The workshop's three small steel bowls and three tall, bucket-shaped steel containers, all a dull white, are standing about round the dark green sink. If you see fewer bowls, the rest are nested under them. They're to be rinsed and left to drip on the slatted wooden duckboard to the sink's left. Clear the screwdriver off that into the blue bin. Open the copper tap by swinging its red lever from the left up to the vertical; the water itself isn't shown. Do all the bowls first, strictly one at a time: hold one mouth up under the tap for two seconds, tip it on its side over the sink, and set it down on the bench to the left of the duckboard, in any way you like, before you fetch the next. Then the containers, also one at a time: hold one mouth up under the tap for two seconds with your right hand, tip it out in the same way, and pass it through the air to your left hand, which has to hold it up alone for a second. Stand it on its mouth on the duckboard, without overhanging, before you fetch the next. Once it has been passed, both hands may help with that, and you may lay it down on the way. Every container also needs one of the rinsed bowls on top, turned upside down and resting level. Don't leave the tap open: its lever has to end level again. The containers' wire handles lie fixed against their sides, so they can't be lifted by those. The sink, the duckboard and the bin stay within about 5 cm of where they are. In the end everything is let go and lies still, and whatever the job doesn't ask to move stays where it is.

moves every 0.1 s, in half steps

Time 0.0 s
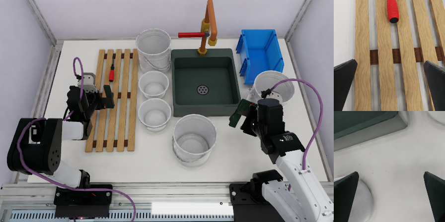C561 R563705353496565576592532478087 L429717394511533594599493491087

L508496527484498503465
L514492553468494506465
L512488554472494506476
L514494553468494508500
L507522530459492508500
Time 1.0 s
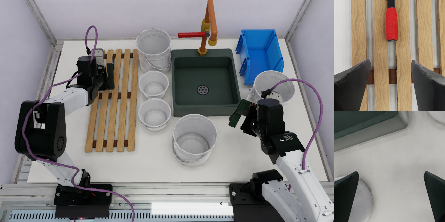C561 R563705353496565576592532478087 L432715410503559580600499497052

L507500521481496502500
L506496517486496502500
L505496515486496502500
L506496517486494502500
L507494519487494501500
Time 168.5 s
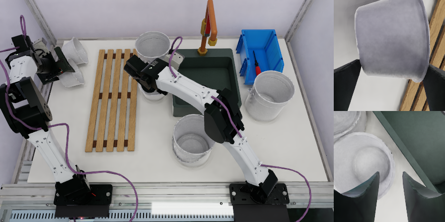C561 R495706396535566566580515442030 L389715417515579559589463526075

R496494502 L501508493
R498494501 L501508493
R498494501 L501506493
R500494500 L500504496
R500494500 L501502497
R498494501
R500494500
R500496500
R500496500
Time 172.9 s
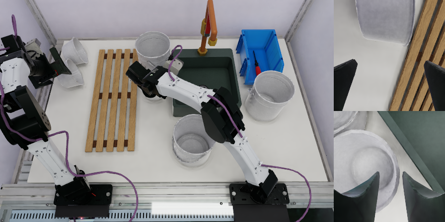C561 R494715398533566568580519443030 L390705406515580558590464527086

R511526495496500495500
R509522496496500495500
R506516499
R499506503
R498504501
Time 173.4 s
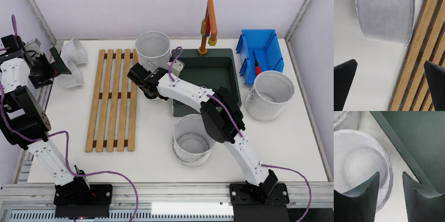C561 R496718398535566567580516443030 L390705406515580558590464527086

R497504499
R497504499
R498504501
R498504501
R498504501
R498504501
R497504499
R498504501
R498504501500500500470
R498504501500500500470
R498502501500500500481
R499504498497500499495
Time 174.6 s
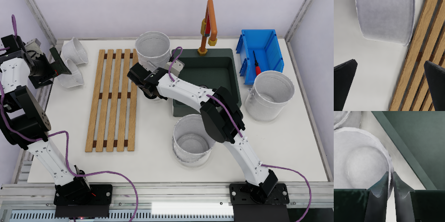C561 R495718398534566567580517443005 L390705406515580558590464527086

R501504497497500499495
R501504497497500499495
R503504497
R503504497
R503504497
R503504497
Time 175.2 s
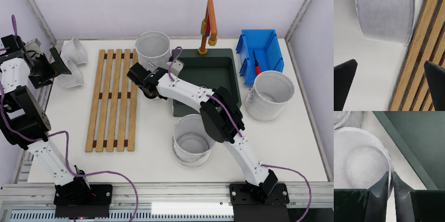C561 R495718398534566567580517443005 L390705406515580558590464527086

R502502495
R502500495
R502488486
R502474479
R500444462
R502414448
R501418453
R497422464
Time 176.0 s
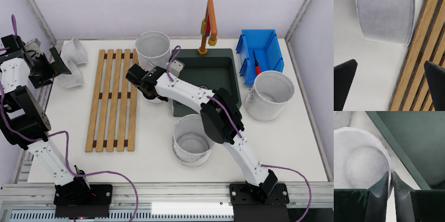C561 R497715393538568563581509442005 L390705406515580558590464527086

R493432481509500509495
R493436494512502512495
R491438500513502514495
R489438501513500514495
R487440501513500514495
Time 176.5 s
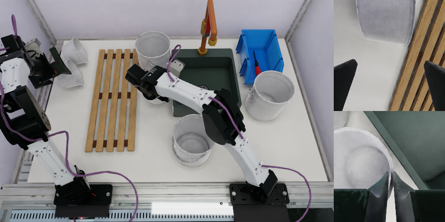C561 R497713391538568563581509442005 L390705406515580558590464527086

R489452501511500510495
R492476502507500506495
R495500504
R498512505
R501512506
R501512506
R501512506
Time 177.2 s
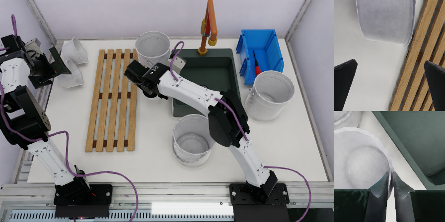C561 R496706391534567566580516443005 L390705406515580558590464527086

R501512506
R501512506
R502512504
R502510504
R502504504
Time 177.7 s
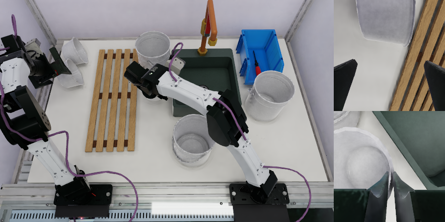C561 R496707391534567566580515443005 L390705406515580558590464527086

R502496504
R502494504
R501494502
R503496501
R503496501
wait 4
R503458483503490503495
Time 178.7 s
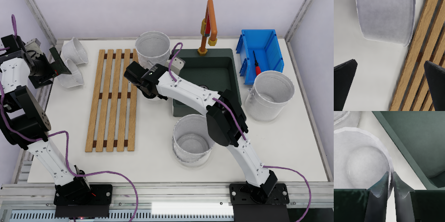C561 R496707391535567566580515443005 L390705406515580558590464527086

R505416469504482505495
R526386455505470506495
R539360447508462507495
R561374445508454507495
R572400451506448508495
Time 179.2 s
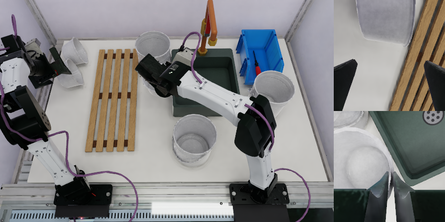C561 R504687384522563574588520457005 L390705406515580558590464527086

R578446468503450505495
R577476484500452504495
R563488497501454506495
R554498502501452506495
R550498503502450510495
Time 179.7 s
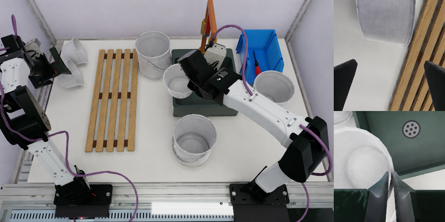C561 R525681381507563578595520475005 L390705406515580558590464527086

R547496507503450512495
R547498516503450512495
R542500525505446511495
R537506527505446511495
R530512537502442510495
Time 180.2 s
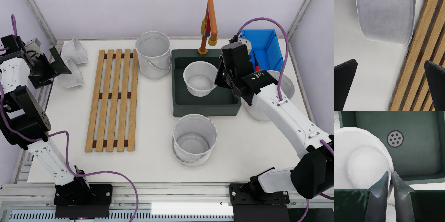C561 R543681385493563577597523490005 L390705406515580558590464527086

R520512544504440509495
R512510550504440509495
R501520564503440507495
R490518573504440505495
R483504578509442505495
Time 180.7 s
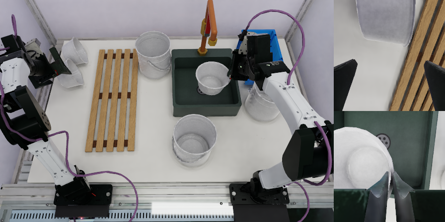C561 R553688395478568570597522509005 L390705406515580558590464527086

R474490558511452506495
R470488549511458506495
R468490541510462507495
R471494542507466506495
R475502536504470505495
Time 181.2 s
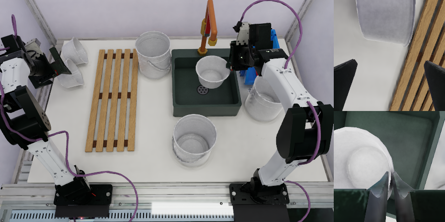C561 R553689405470568567595519524005 L390705406515580558590464527086

R477504526503474505495
R478502519503476507495
R477498517502476508495
R477498517502478508495
R477498517502478508495
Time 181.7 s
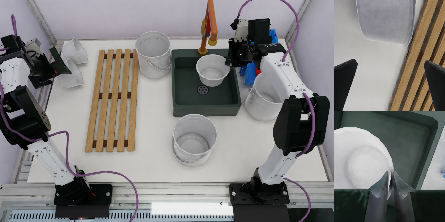C561 R554691410468569565594516529005 L390705406515580558590464527086

R475500514502478508495
R477500506501480511495
R478498504501482511495
R476496500501484513495
R476492500503486512495
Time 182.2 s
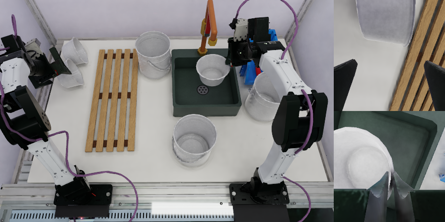C561 R554692411467570564594515532005 L390705406515580558590464527086

R476492500503486512495
R476492500503486512495
R477492502503486512495
R481494502502490510495
R484494503502492508495
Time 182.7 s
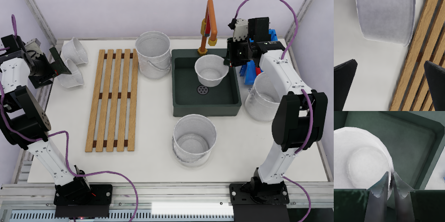C561 R552692410462568562591519536005 L390705406515580558590464527086

R489494505503496505495
R494492505
R497494503
R501496502
hold
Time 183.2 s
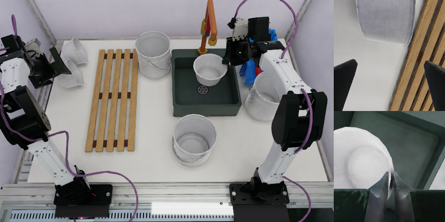C561 R550691411459567562590520538005 L390705406515580558590464527086

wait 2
L514492496504506498500
L524484491508512498500
L535476486510518498500
L543468483514524498500
L548450484520528500500
L552442485522530501500
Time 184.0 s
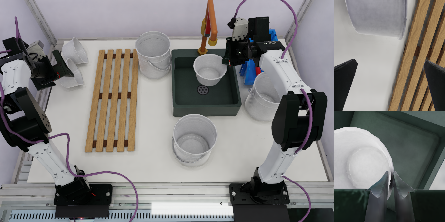C561 R550691411459567562590520538005 L393705404519579558590463522086

L552442485524532500500
L552448485523532498500
L552454483522532499500
L553454482522532499500
L555454481522532499500
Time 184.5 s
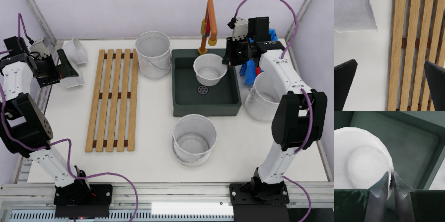C561 R550691411459567562590520538005 L401699401529574561592461504086

L555452481523532498500
L555452481523532498500
L553452480521532497500
L555454481521532497500
L554454479521532497500
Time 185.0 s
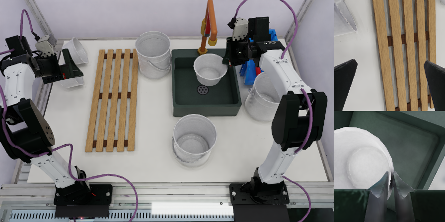C561 R551691411460567562591520537005 L408693399538568563591461487086

L556456474521532497500
L557456471518532496500
R501498497 L556458470518532496500
R503496497502498499495 L558458469517532494500
R510486489510496498495 L557460467517532494500
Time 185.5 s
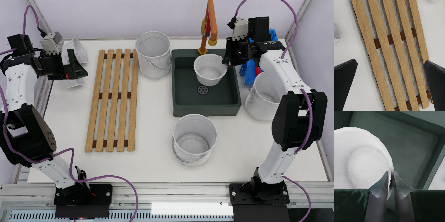C561 R551691411460567562591520537005 L415688397547562563588463471086

R516476482519492493495 L559460466517532494500
R523462469531486490495 L559460466515532495500
R525456460540480486495 L559462466515532495500
R517458461546476481495 L558462464515532495500
R509464467548474480495 L557460465517532494500
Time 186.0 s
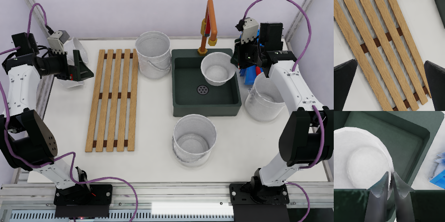C561 R557683405461557572590506544005 L422683395556557560583465456086

R495474476548472476495 L556458463517532494500
R489482481547470474495 L556458463517532494500
R481488487547472469495 L556458463517532494500
R477492489547472467495 L555458466517532494500
R470494492546472466495 L555456466517532494500
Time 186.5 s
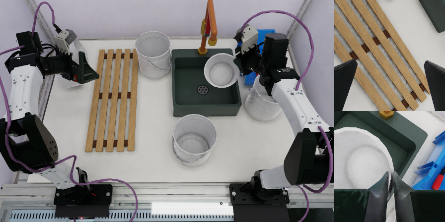C561 R557678401458543580582480553005 L430679392565552555575468442086

R464494494547474463495 L555452466517532494500
R465496496546476461495 L555448466519530493500
R468498497545478459495 L553442467521530493500
R471498498547480458495 L553438467523530494500
R472498497547480458495 L551438468523532494500
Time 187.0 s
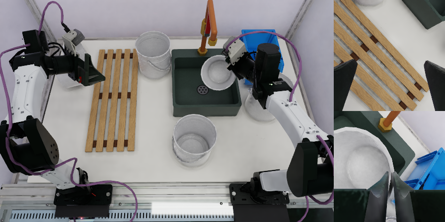C561 R551677400455533583567451556005 L437675388573548549566471430086

R473498495547482458495 L552440469522532494500
R472496493546482457495 L553442467521532493500
R472494493548482456495 L553444467519532493500
R472492491548482456495 L552448465519532493500
R473494488549482458495 L549446464519530493500
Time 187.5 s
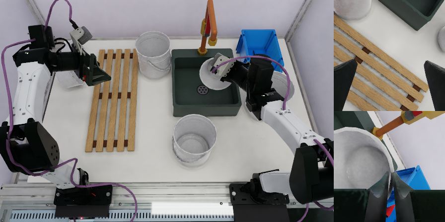C561 R546677398451523584546425548005 L445670386580544541554478419086

R471494485549484458495 L549448464518530492500
R467494482549484458495 L549450464518530492500
R465490481549484458495 L549446464518530492500
R463488477548484460495 L548446465518530492500
R466490478545486464495 L544450466516528492500
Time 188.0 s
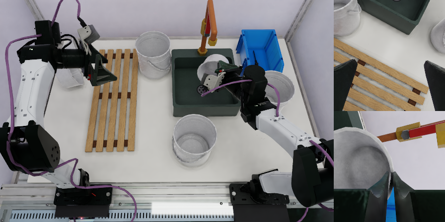C561 R541676396446515583523408531005 L452664383585540533542485411086

R470492479539490469495 L536458468514524491500
R474496481532492474495 L531468472509522491500
R478498481528494478495 L526474475507518492500
R481502482525494482495 L524472476506518493500
R481506482523494483495 L525474478506516493500
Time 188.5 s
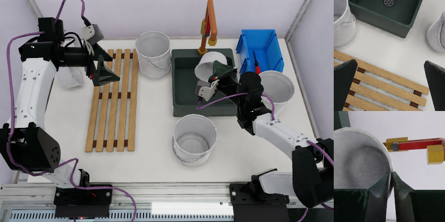C561 R537674394443509582510402518005 L456661381588538529535489407086

R481508482521494484495 L523474478505516491500
R479510483518496483495 L524480480503516492500
R484514485512498488495 L518482483503514492500
R490518489507498490495 L515482484501512493500
R496520491504500494495 L513486485500510491500
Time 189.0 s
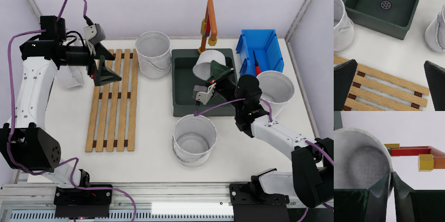C561 R534672392441505581504401509005 L458659380589537526531492405086

R497522493502500495495 L511486486498508492500
R497522493 L511486486498508492500
R497524493 L511488486498508492500
R497522493 L509488487499508494500
R496514495 L507492492500506496500
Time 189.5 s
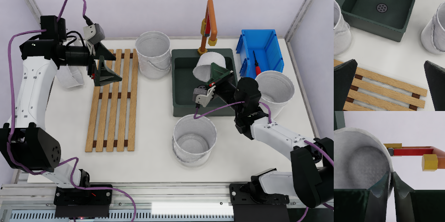C561 R534674391441506581502400509005 L459658379590535524529491405086

R497506499 L505494496
hold
hold
hold
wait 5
R470498492497488499495 L503504503
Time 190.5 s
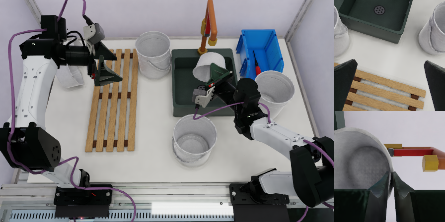C561 R533675391441506581501400508005 L460658378591534522527490404086

R440492486497478499495 L507506506503496501500
R420488480496470500495 L510508508
R409474480496464500495 L511512510503494501500
R408456483496462502495 L510512507501492502500
R411444484499462503495 L510510507503492501500
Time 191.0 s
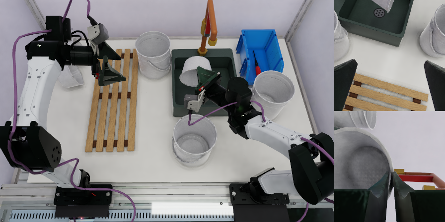C561 R520674388429508569499401511005 L462659379592533521526491404086

R411440479496460502495 L509506505503490503500
R410444478494460501495 L507504506503490503500
R415446478493460499495 L508504507504490505500
R414444476493458499495 L506504508502492504500
R419448473490458498495 L503506507500494504500
